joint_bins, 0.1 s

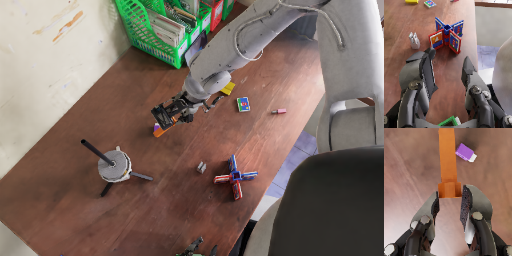R joints 51 -39 -87 -110 -6 -7 8, 395 -313 121, 33 30 -89, 80 -60 10, 28. L joints 58 -30 -19 -116 65 -37 16, 178 14 184, -17 -96 -22, -99 17 2, 31. Camera 229 -14 903, 12 -34 -93, -94 -34 0

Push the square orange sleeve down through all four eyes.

129 123 137 124 143 134 147 0 128 128 128 128 128 128 128 67
